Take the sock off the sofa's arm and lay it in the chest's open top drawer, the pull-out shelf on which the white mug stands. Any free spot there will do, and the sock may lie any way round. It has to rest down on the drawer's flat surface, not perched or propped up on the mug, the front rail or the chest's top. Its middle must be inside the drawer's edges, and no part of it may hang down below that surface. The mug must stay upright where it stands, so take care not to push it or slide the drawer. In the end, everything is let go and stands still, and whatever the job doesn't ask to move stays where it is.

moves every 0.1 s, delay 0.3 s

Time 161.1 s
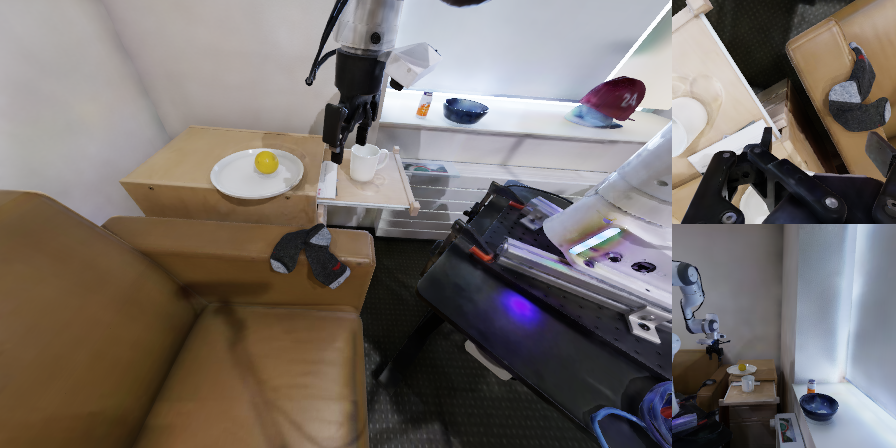C545 R507557349499600503444502417088e600420331

R473528487500501500500
R473529487
R475527488500500500500
R480519494
R482516497
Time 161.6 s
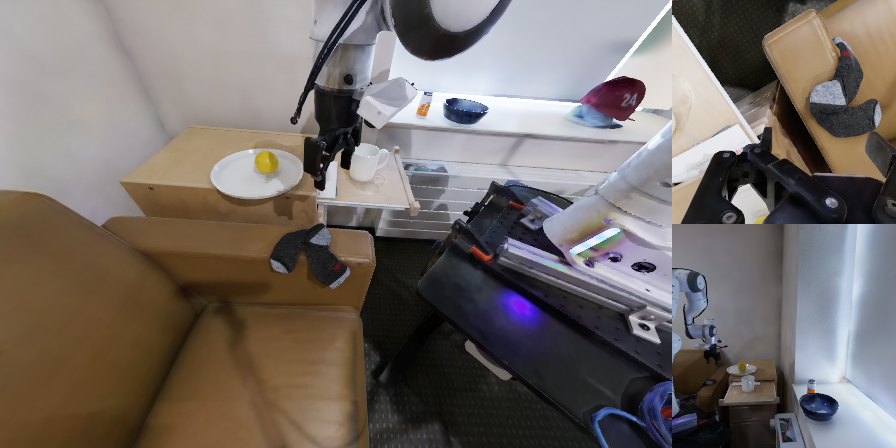C545 R500567341500600501444501417088e590425335

R484513499
R485512498
R487511497
R488510498501501500500
R489509499
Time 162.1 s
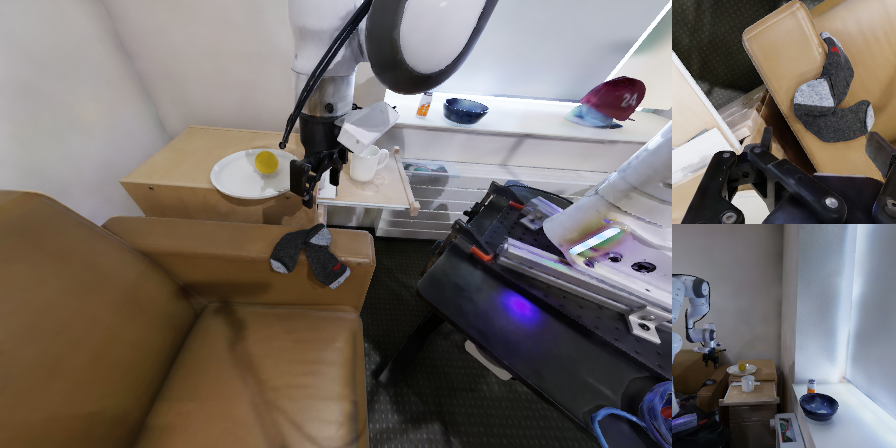C545 R495574338500600499445500417088e583430337

R489508500
R489508500
R490507500
R492504501
R494502503
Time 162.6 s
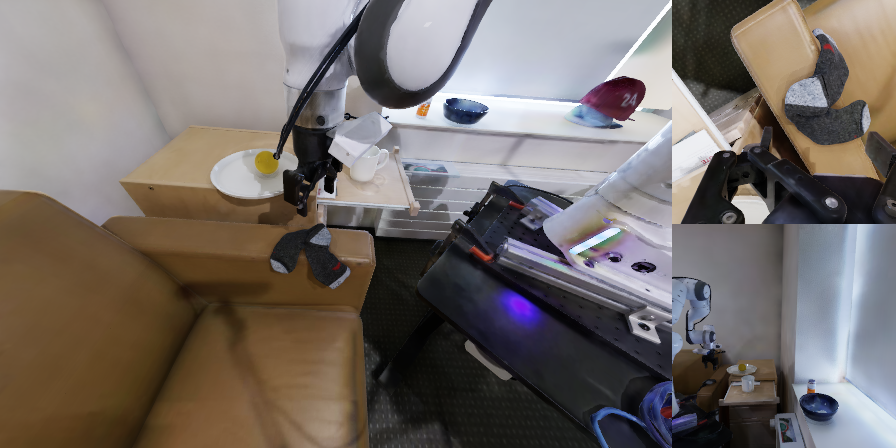C545 R493577335501600498445499417088e580433337

R495501504
R496500504
R496500504
R496500503
R497501502
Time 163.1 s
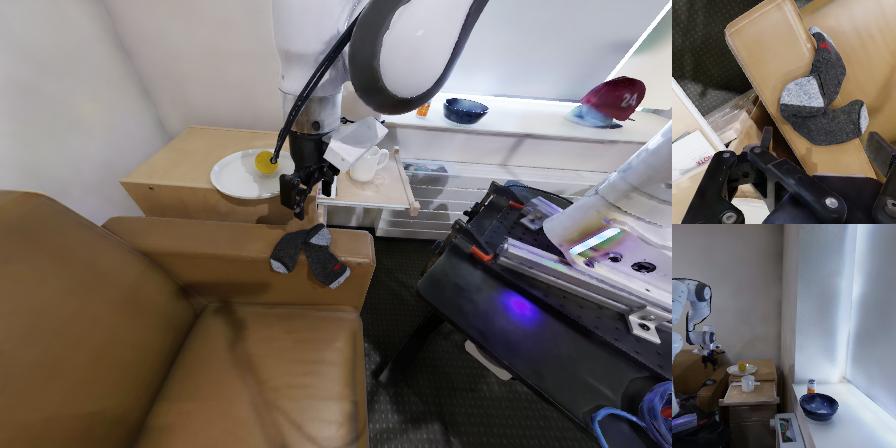C545 R492578335501600499444499417088e578434337

hold
hold
hold
hold
hold
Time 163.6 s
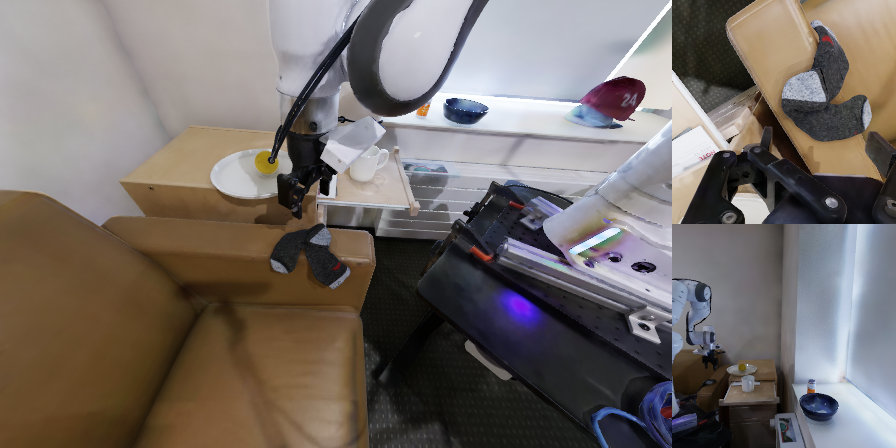C545 R491578336500600500444500417088e577435337

hold
R501510500
R501520500
R500534500
R500544500
R498536499
R497534500
R496529500
R496522501
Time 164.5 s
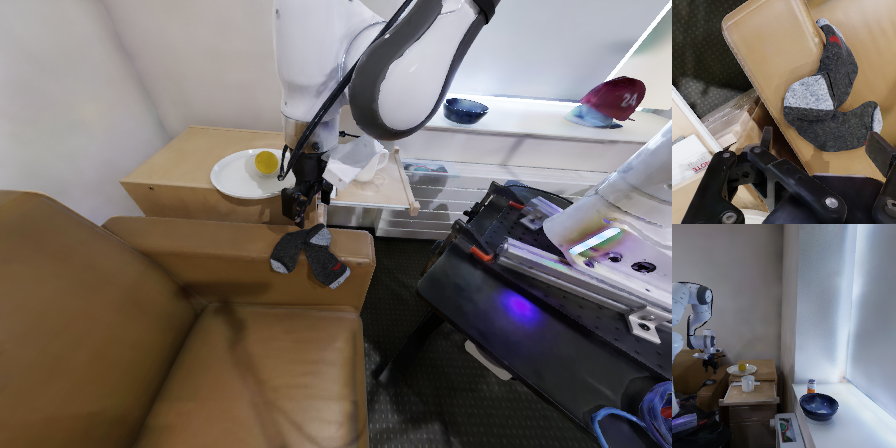C545 R492588336501600501444501417088e573439338

R496520500
R497518500
R497514500
R498513500
R498511500
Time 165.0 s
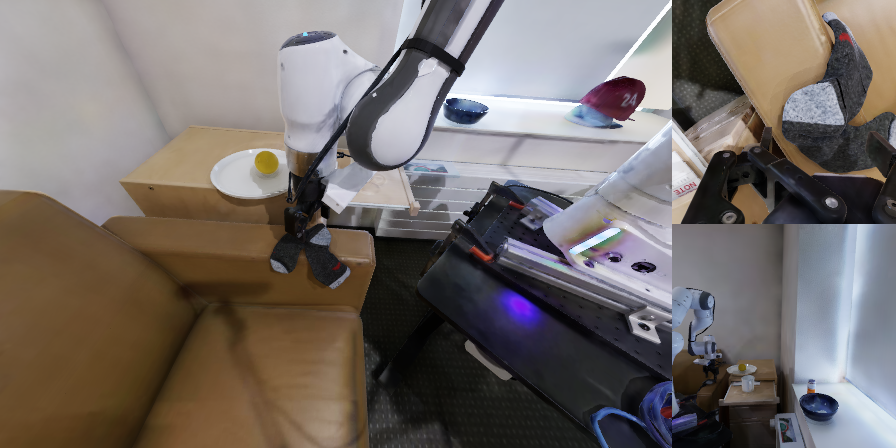C545 R491597336501600500444501417088e568446339

R498508500
R498506500
R498505500
R499503501500500501460
R499501501500500501460
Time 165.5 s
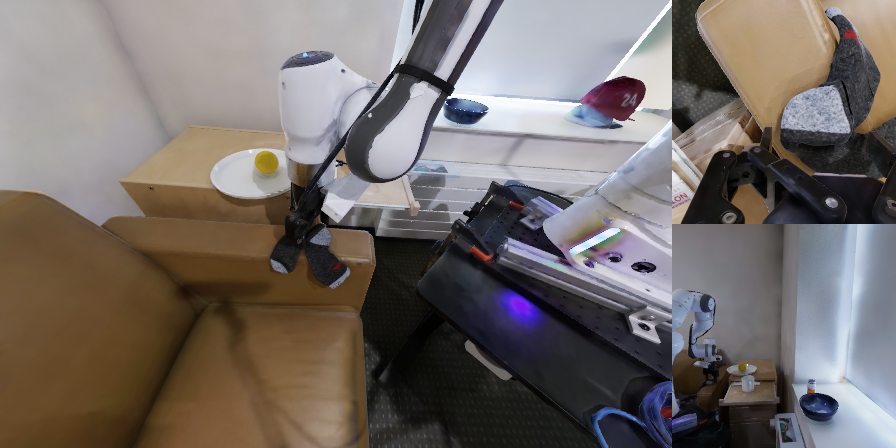C545 R491601336501600500444501417088e566448339

R499499500500500501460
R500497500500500500460
R502498499499500500460
R504498499499500499460
R507502498499500498460
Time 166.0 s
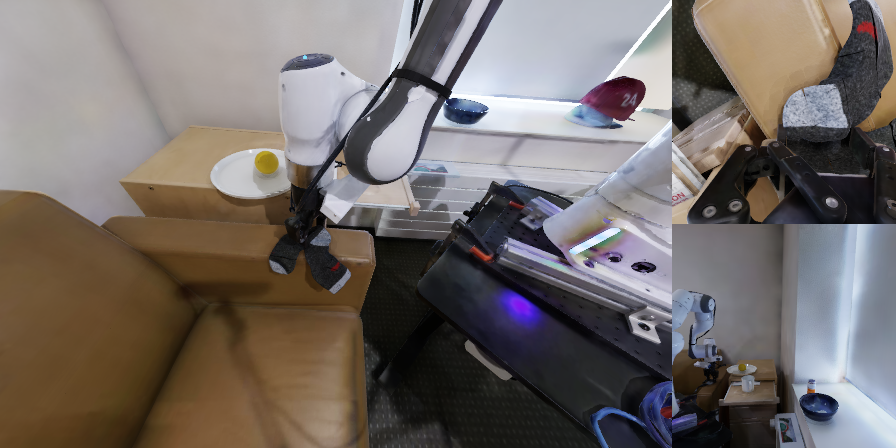C545 R490601336499600501444500417055e565449339

R509504498499500498466
R512508497499500497476
R512508497499500497485
R512508497499500497486
R512508497499500497486
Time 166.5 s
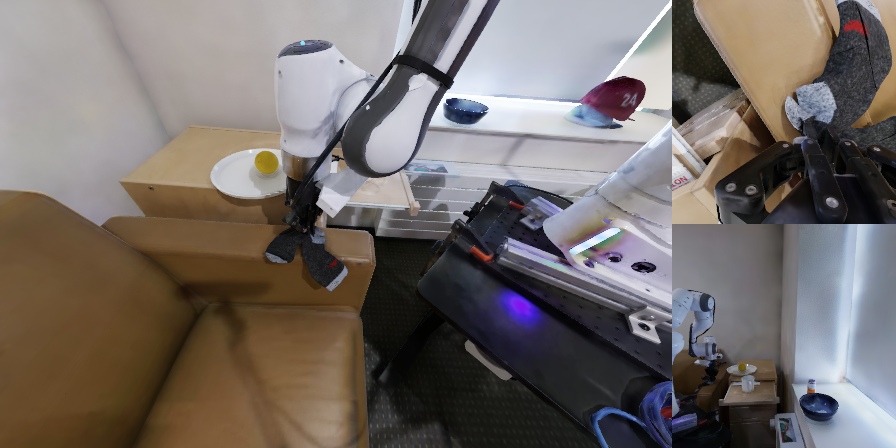C545 R488598337498600501445500417014e566447339

R511507497499500497486
R511507497
R511507497
R511507497
R511507497
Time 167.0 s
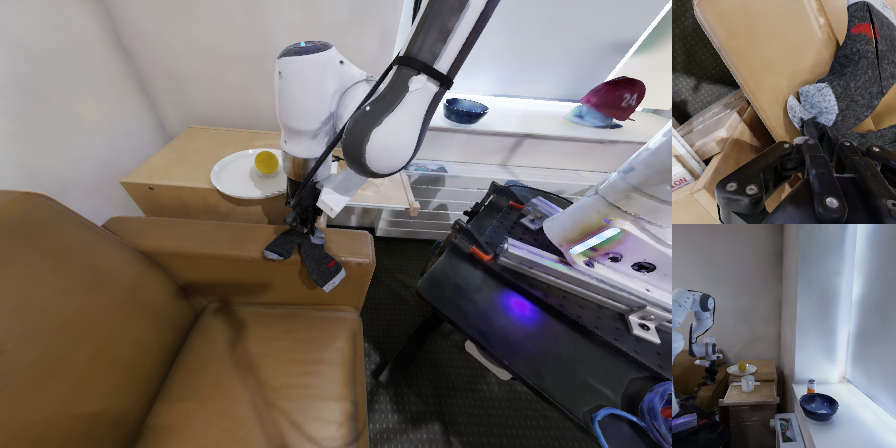C545 R488599337498600501445500417014e566448339

R511507497
R511494497
R511482497
R511458498
R511434499
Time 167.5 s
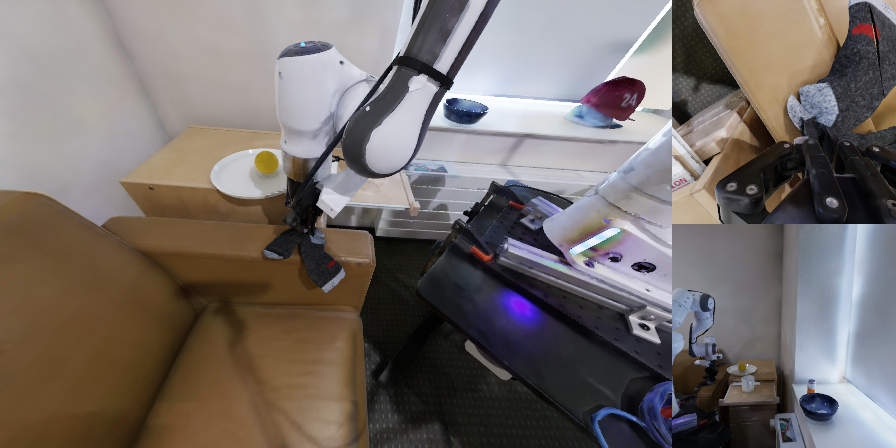C545 R488599337498600501445500417014e567446339

R513415506
R515429507
R520427511
R523436514
R524438517
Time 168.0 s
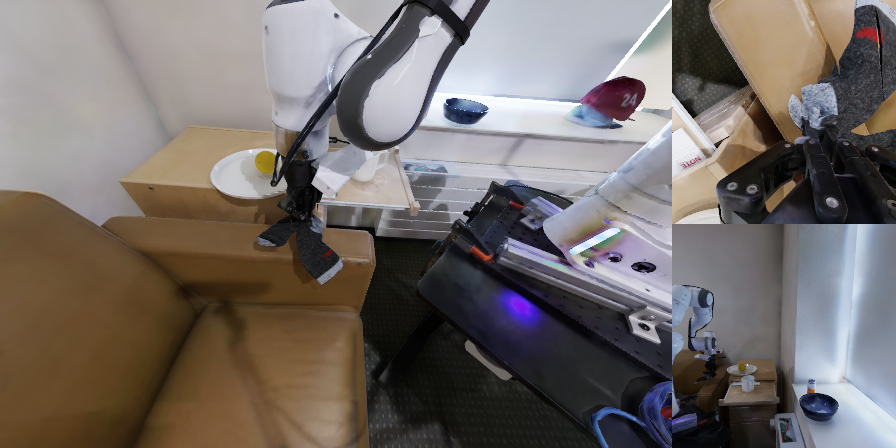C545 R487582338499600502444501417012e573439338

R521454513
R519469506
R516483498497499499490
R513491494497499499490
R511493494497499499490
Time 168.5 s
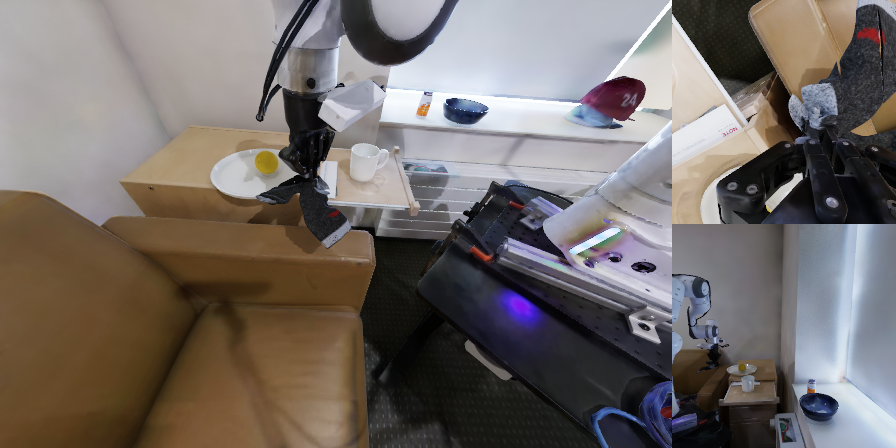C545 R490565345500600503443502418012e584429337

R509492495497499500490
R508491497
R506492499
R504494500
R502497500
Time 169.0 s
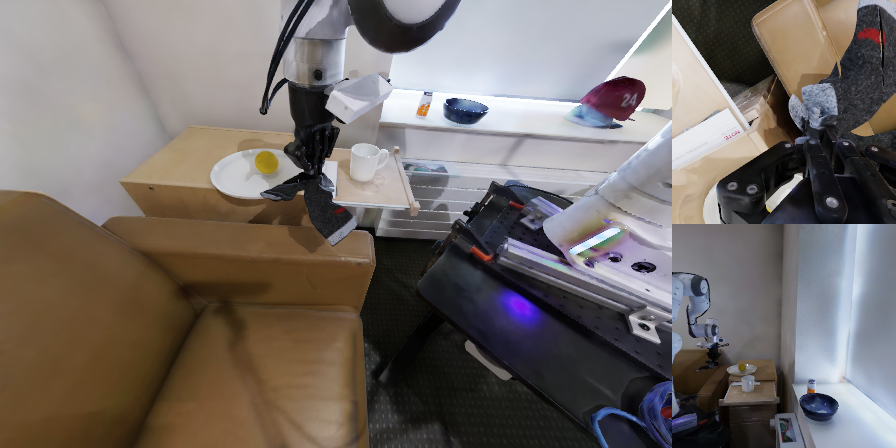C545 R492564343500600500444500417012e586428336

hold
R499502500
R498502500
R498502500
R498502500
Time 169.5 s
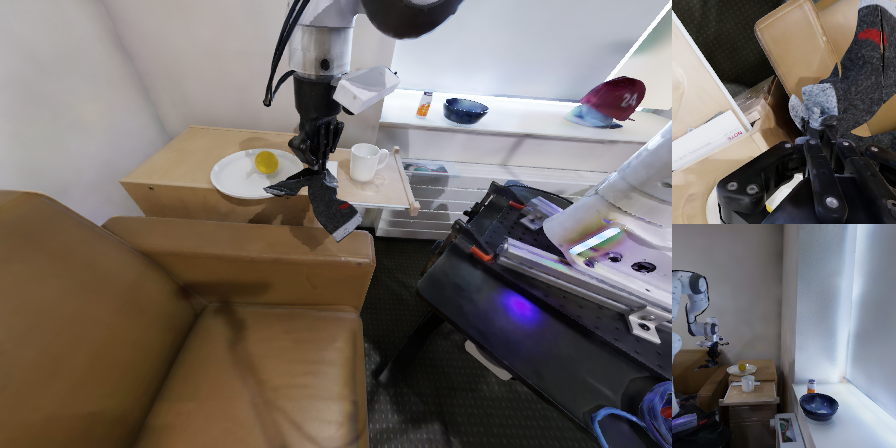C545 R494562343500600500444500417012e589426335

R498502500
R498502500
R498502500
R497502500
R497502500
R497502500
R497502500
R497501500
R497500501
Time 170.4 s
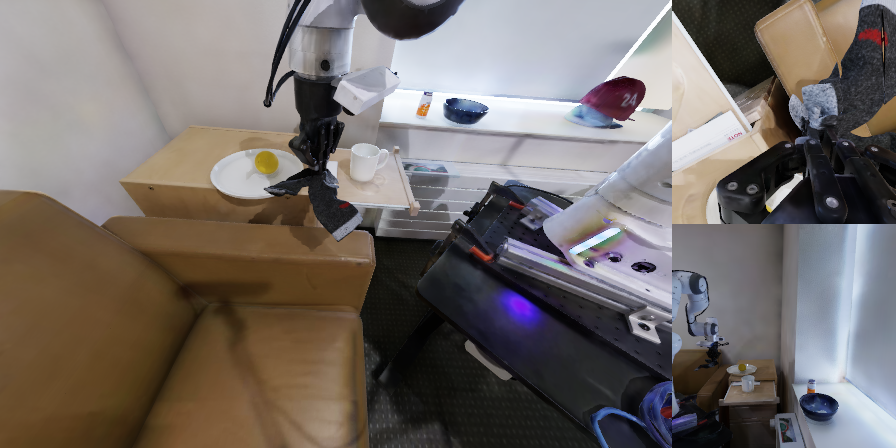C545 R494562343500600500444500417012e588426335

R497500501
R497500501
hold
hold
hold
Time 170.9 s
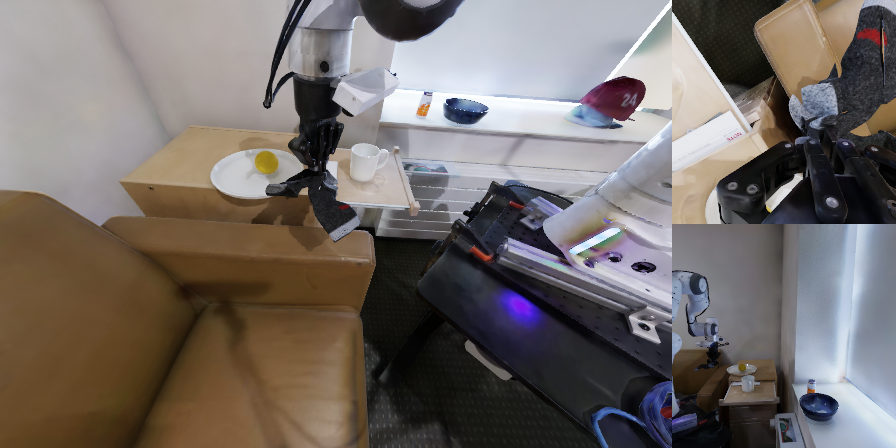C545 R494562343500600500444500417012e588426336

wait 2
R504492511500499500490
R508484523500497500490
R513478534500496500490
R518474541501495499490
R522471542501495499490
R520477527501496499490
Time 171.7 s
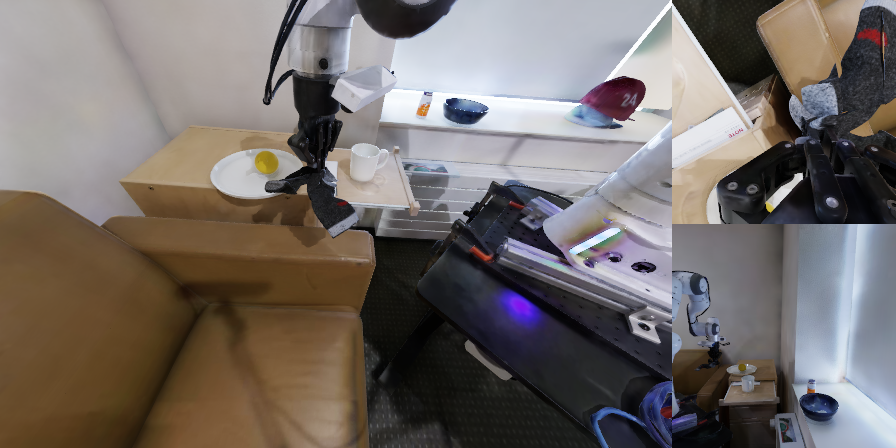C545 R493561348499600499446499416012e589426337

R521481527500496498490
R524485529500495498490
R526487536500495498490
R523489529500496498490
R524491530500496498490
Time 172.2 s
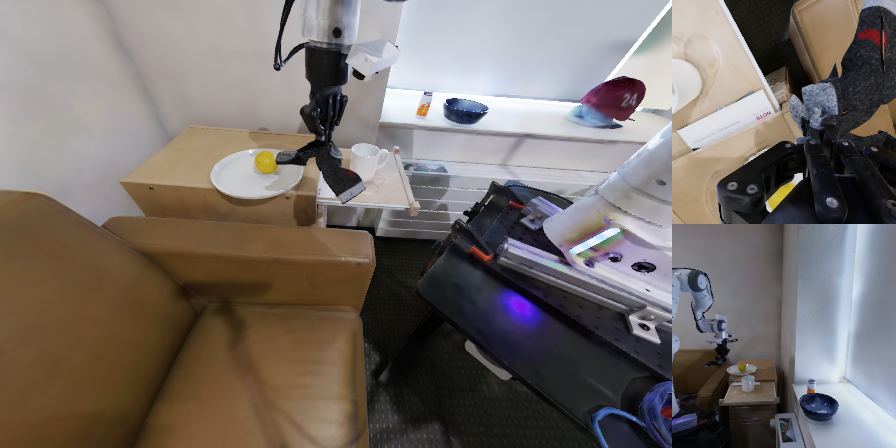C545 R497555362499600500450499414012e594424339

R524492531500495498490
R525493536500494499490
R522493529500495499490
R521493531500496499490
R520493532500495499490
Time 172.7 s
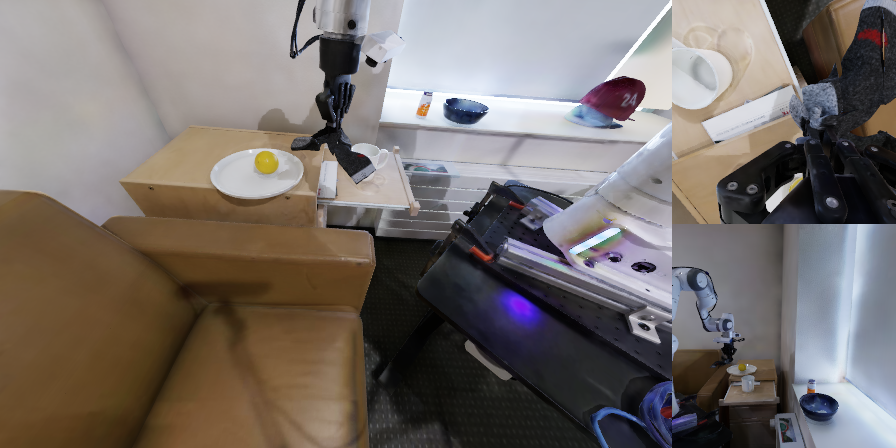C545 R503554377499600500454500411012e596423341

R521493537499495499490
R517493529499496499490
R517494531499496499490
R516495532499495499490
R517496537499494498490
